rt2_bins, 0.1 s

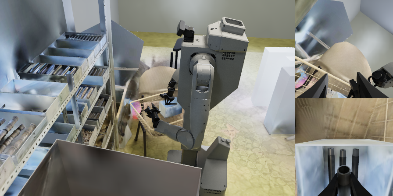R 231 -455 128, 23 16 -96, 59 -81 1, 16. L 353 -149 315, 40 -87 28, -76 -15 63, 40. Camera 140 1575 1577, 11 -82 -56, -99 -14 0

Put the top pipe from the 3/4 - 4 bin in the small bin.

0 126 130 123 129 129 130 227 128 128 128 128 128 128 141
